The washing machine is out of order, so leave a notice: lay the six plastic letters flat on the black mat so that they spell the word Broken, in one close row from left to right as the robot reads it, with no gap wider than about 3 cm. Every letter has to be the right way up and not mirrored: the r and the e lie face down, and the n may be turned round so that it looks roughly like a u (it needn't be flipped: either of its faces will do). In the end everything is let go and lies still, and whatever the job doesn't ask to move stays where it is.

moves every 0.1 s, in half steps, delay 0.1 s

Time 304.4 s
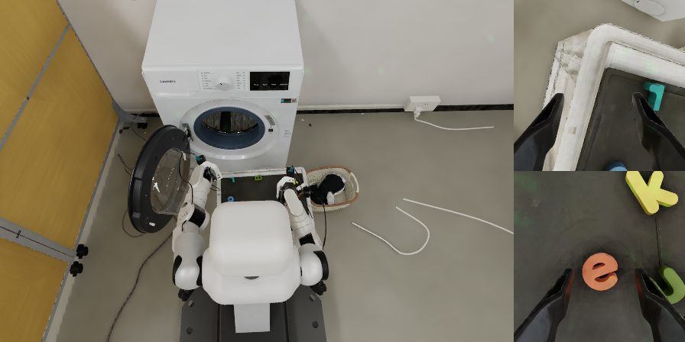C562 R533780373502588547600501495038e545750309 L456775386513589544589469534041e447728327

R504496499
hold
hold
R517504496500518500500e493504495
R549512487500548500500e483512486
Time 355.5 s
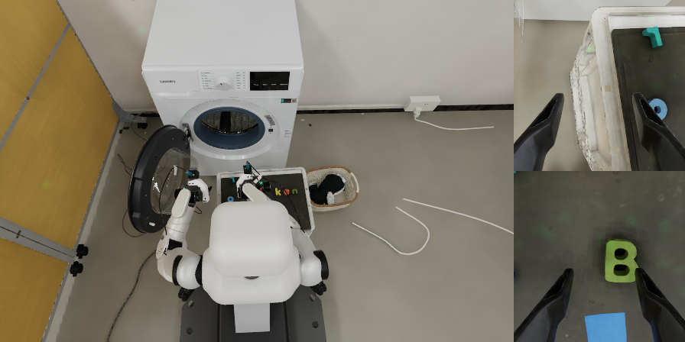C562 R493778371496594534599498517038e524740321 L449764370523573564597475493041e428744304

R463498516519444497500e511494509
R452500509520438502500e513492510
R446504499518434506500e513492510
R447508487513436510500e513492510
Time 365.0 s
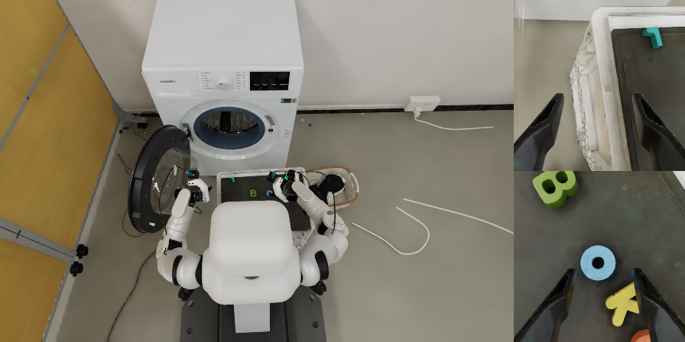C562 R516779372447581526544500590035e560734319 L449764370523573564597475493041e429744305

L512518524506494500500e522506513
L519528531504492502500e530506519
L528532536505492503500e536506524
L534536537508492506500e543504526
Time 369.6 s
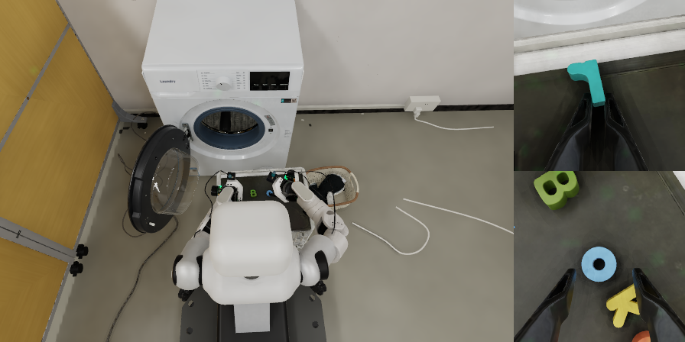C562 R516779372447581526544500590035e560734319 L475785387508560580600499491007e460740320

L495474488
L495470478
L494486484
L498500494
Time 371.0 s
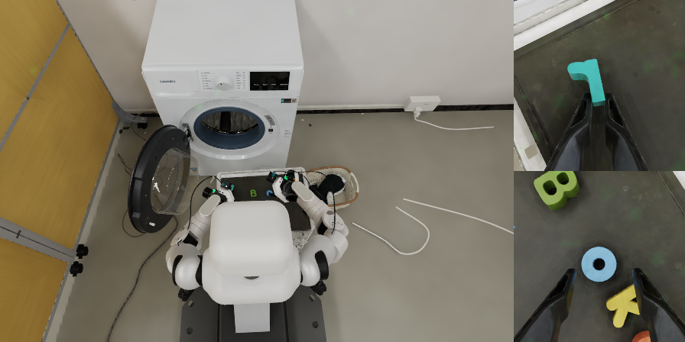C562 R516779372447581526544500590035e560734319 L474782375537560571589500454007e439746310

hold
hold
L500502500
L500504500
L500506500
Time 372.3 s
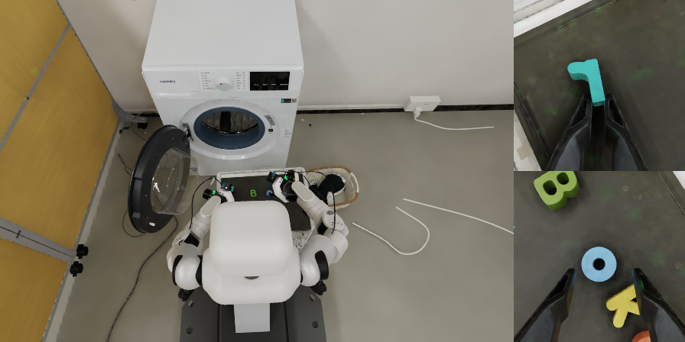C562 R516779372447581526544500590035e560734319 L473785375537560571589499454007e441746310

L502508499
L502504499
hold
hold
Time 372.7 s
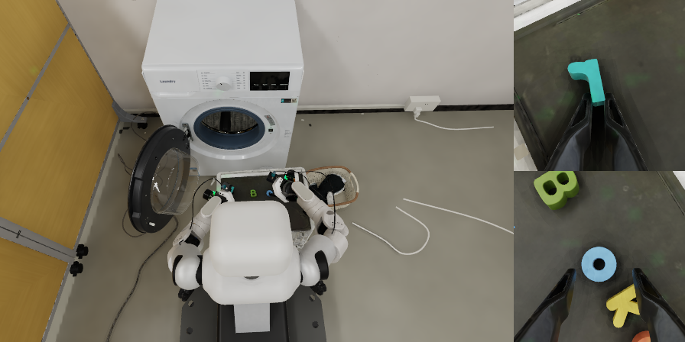C562 R516779372447581526544500590035e560734319 L473786375537560571589499455007e441747310

hold
L500500500500502500514
L500500500500502500514
L500498500501500502509
hold
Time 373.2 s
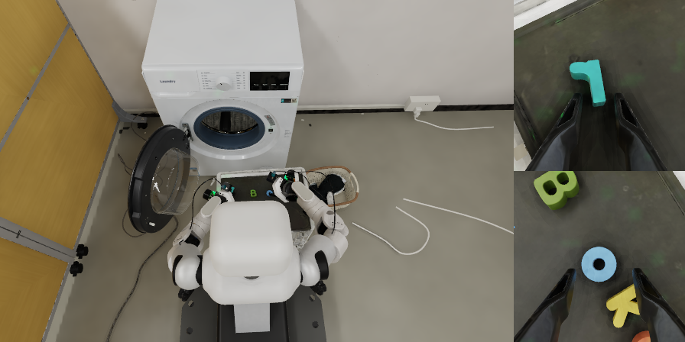C562 R516779372447581526544500590035e560734319 L474786375537560571589500454019e441747310

L500486500
L498472501
L498480501485494505500
L497494503472488511500
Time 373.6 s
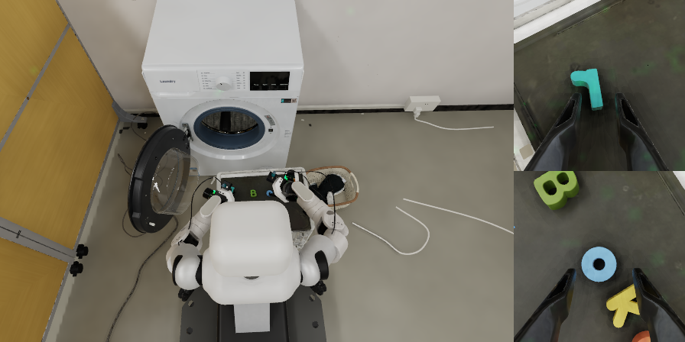C562 R516779372447581526544500590035e560734319 L473783374536562569589500454020e440746311

L502492506471486512500
L502494506471486512500
L504494505471488512500
L503494503469488513500
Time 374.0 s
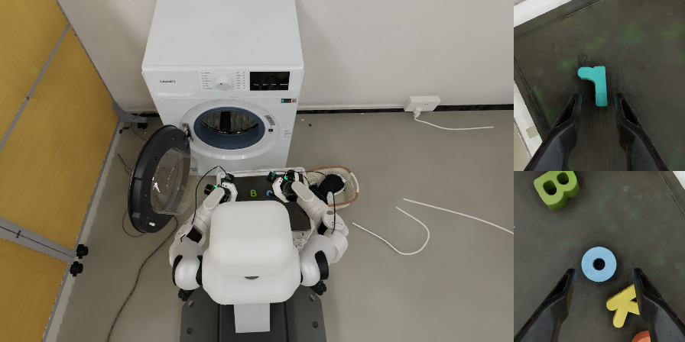C562 R516779372447581526544500590035e560734319 L473783375523580556593499464020e444743316

L503494503469488513500
L503494503471488512500
L503494503484492506500
L504496502
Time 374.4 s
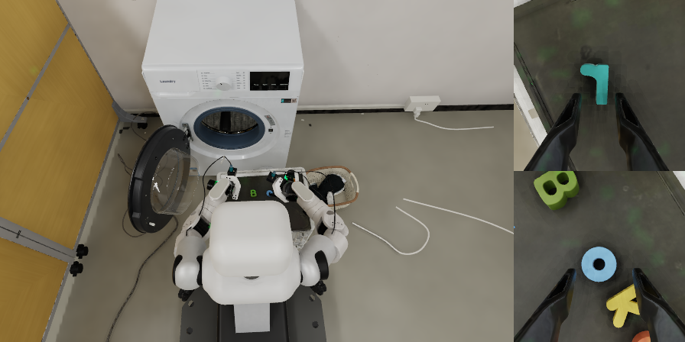C562 R516779372447581526544500590035e560734319 L473782375511592538596500472020e450738322

hold
hold
L503502500
L503504500500502500500
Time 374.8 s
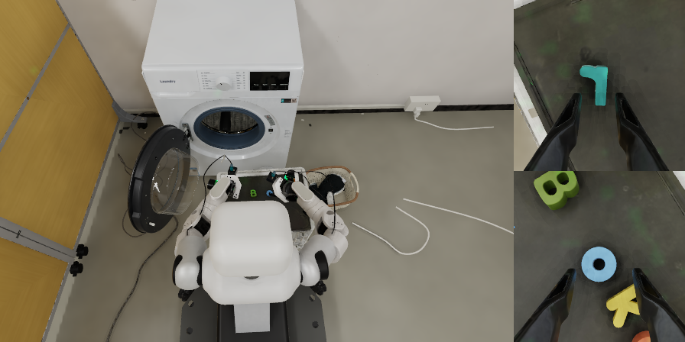C562 R516779372447581526544500590035e560734319 L473782375510592538596500473020e451737322

L500504500
L500506500500504500500
L500508500
L502506499
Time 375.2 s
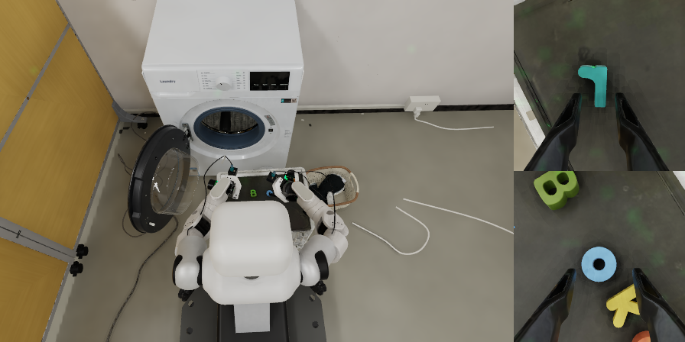C562 R516779372447581526544500590035e560734319 L473783375511592537596500471020e451737322

L502506499500502500500
L502508499500504500500
L502508499
L502508499
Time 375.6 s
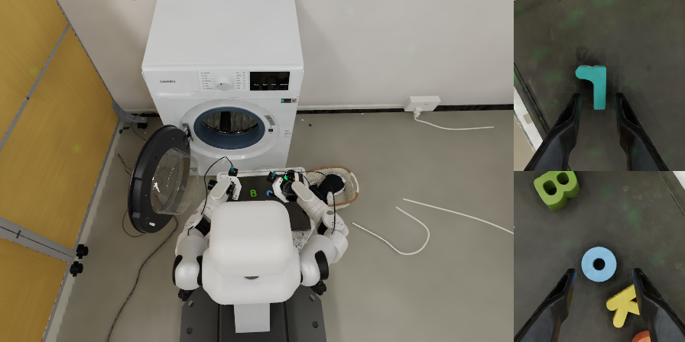C562 R516779372447581526544500590035e560734319 L473784375512592537595500470020e452737322

L500508500500504500500
L500508500
hold
hold
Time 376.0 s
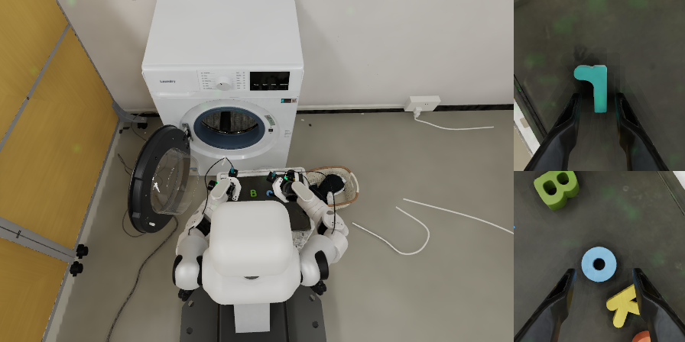C562 R516779372447581526544500590035e560734319 L473786375512592537595500468020e452737322

hold
hold
hold
L502500499502500499486
L502500499500500500486
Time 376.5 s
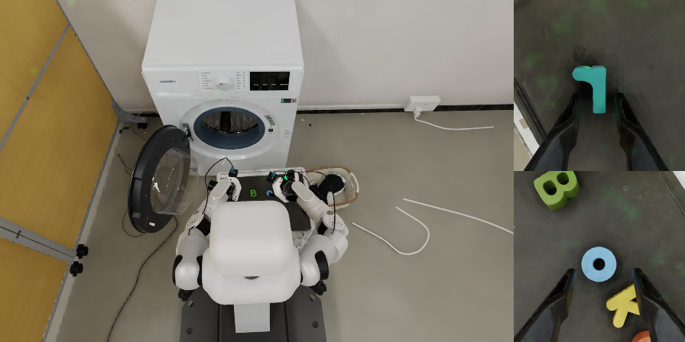C562 R516779372447581526544500590035e560734319 L474786375513592537595500468016e452737322

L497502500500500500494
hold
hold
hold
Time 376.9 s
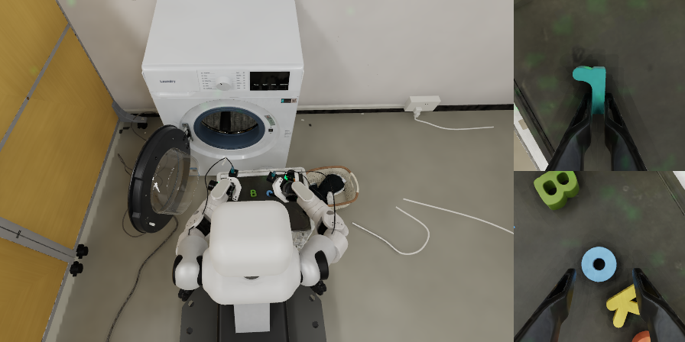C562 R516779372447581526544500590035e560734319 L474786375513592537595500468007e452737322

L500488500500500500505
L500476500
L502470490
L502468480
L500484487
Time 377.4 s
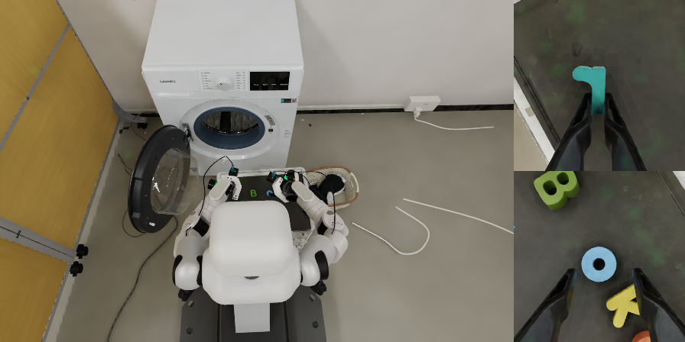C562 R516779372447581526544500590035e560734319 L474781373513592537595500468007e449738321

hold
hold
hold
L506502495499502496500e500502497
L524506485497508479500e495512488
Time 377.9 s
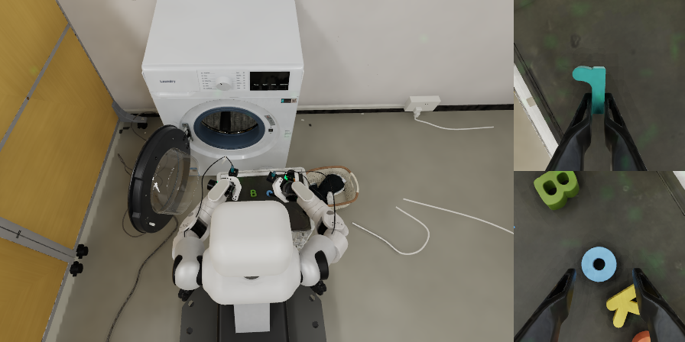C562 R515779372447581526544500590035e560734319 L474780372513592537595499467007e447739320

L543504474498516454500e488522476
L554496462500520435500e483532465
L556478455503518421500e478536453
L546454455511514412500e476536444
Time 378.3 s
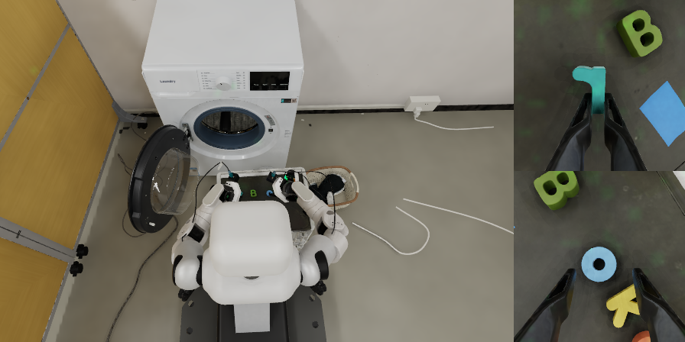C562 R515779372447581526544500590035e560734319 L484779366552579533582464456007e444744314

L529432460519506405500e477534439
L504412465523498404500e478530434
L479404466527492411500e478524434
L460406468528486421500e481516437
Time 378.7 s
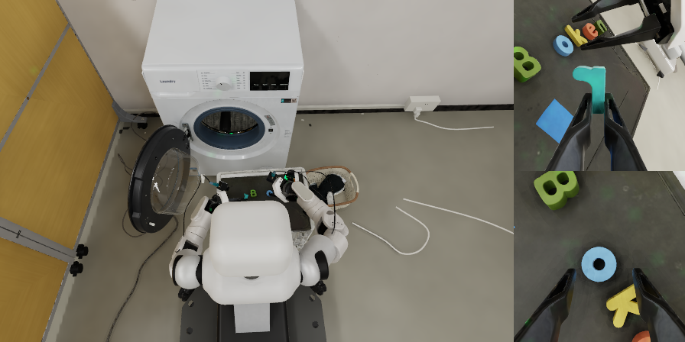C562 R515779372447581526544500590035e560734319 L489762357590520538540428443007e440751302

L451418471524486435500e483510446
L454438476518488453500e489506459
L470462486512492474500e493502477
L488486495505496490500e498500491
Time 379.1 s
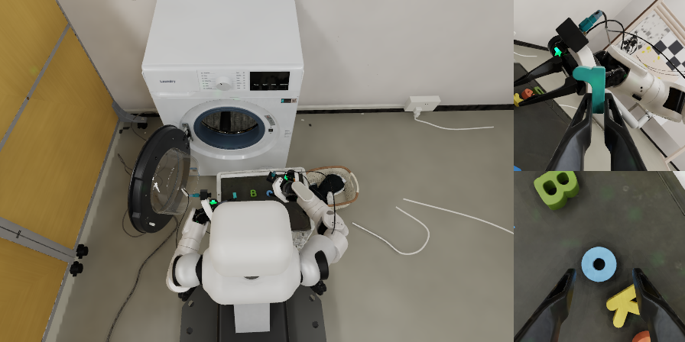C562 R515779372447581526544500590035e560734319 L480746352586475545513426434007e437753292

L496496498
hold
hold
hold
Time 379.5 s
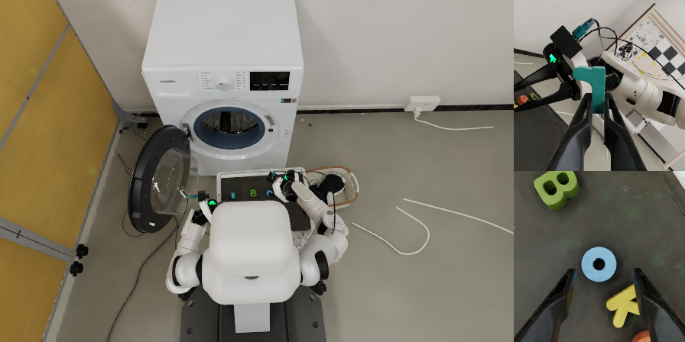C562 R515779372447581526544500590035e559734319 L479745351584472546512427433007e436753291

R490498495497500505500e497502500
R463492484490500519500e492510499
R428482472480498538500e482522494
R404466458473496555500e474532491
R395448450468496567500e470538486
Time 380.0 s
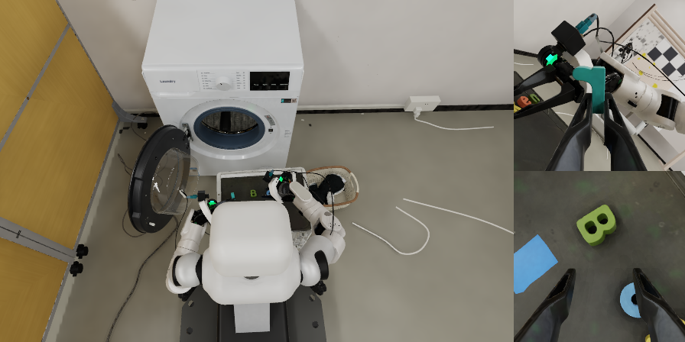C562 R505775368431570518541518589035e557737318 L479745351584472546512427433007e436753291

R398432451464496575500e466540482
R413418456465498580500e465540477
R435408464467500578500e465538475
R461410476470500573500e468532475
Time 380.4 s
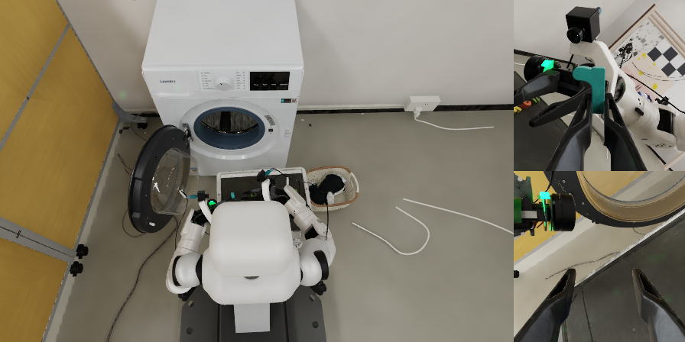C562 R484759359403524503517557580035e550744315 L479745351584472546512427433007e436753291

R481422484475500563500e472526476
R495442491481502548500e477520480
R500466497489502528500e487512488
R502488499496502511500e496504495
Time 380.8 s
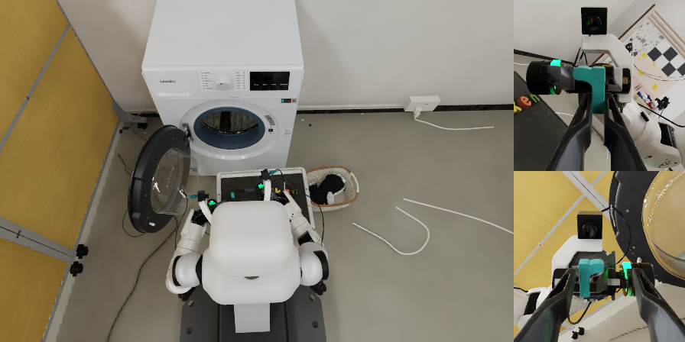C562 R480744356401484503490571570035e545750310 L479745351584472546512427433007e436753291

hold
hold
hold
hold
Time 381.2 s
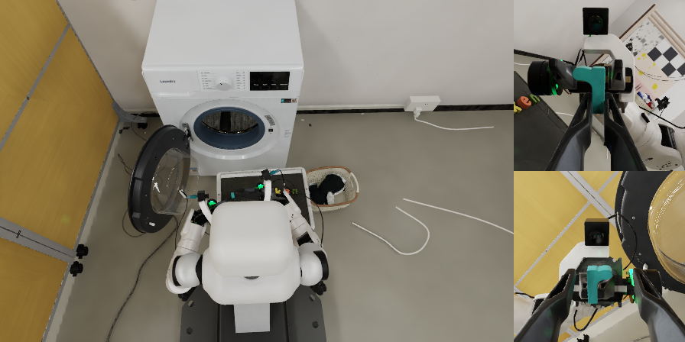C562 R480743355402481504488571569035e544750310 L479745351584472546512427433007e436753291

R499500498
R496500495
R495500494
R495498494
R495498497
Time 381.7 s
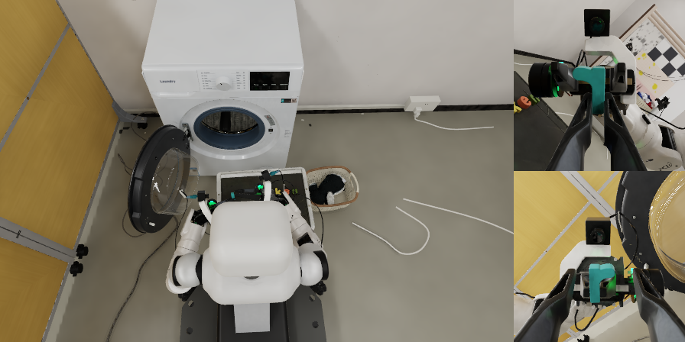C562 R480743355402480504488571569035e544750309 L479745351584472546512427433007e436753291

R493500498
R490500498
R490500498
R493500498
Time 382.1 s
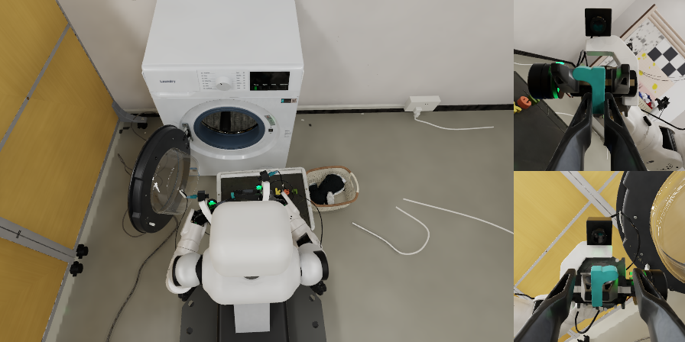C562 R479743354402480504488571569035e544751309 L479745351584472546512427433007e436753291

R493500498
R490500498
R492500499
R494500500
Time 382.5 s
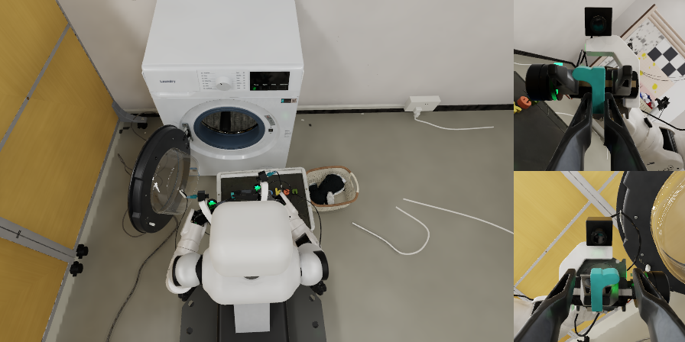C562 R477743354402480504488571569035e543751309 L479745351584472546512427433007e436753291

hold
hold
hold
R500500500500498500475
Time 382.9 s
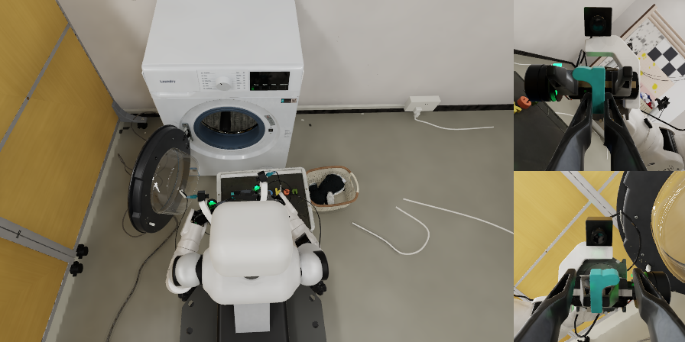C562 R477743354402480504488571569035e542751309 L479745351584472546512427433007e436753291

R500500500500498500475
R500500500500500500487
R500500500500500500495
R500500500500500500495
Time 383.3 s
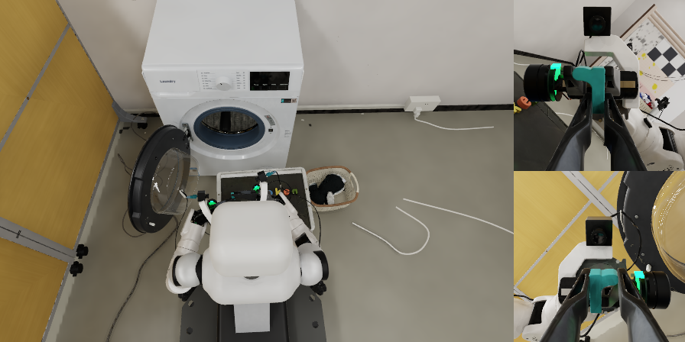C562 R477743354402480503488571569016e542751309 L479745351584472546512427433007e436753291

R500500500500500500495
R500500500500500500505
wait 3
L500502500500500500520
L500502500500500500520
L500500500500500500512
hold
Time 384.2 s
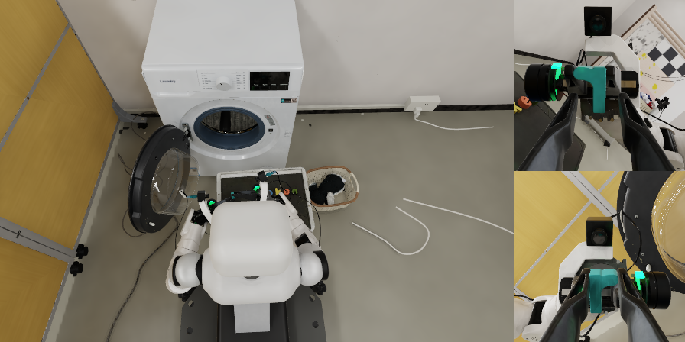C562 R477743354402480503488571569016e542751309 L479745351584472546512427433025e436753290

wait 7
L484518493499502514500e485496492
L451550473494506542500e456484477
L442554468493506548500e450480472
L469526485497502524500e474488485
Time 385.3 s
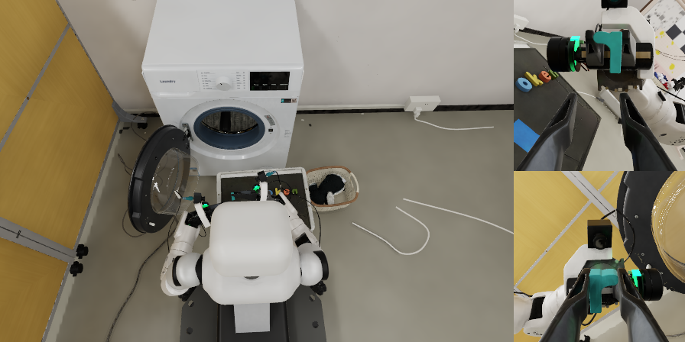C562 R477743354402480503488571569016e542751309 L473751348589489544524429434025e432751288

L495506497
hold
hold
hold
